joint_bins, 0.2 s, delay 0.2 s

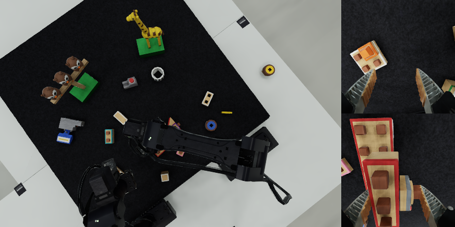R joints 44 119 97 -69 -1 -53, 283 2 106, -4 0 -100, 99 10 -4, 58. L joints -12 72 51 -58 -1 0, 231 218 123, 17 -1 -98, -21 -98 -3, 51. Camera 294 -49 833, 5 -3 -100, -57 -82 0

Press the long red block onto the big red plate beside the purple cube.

128 129 128 130 128 128 104 128 128 128 128 128 128 147
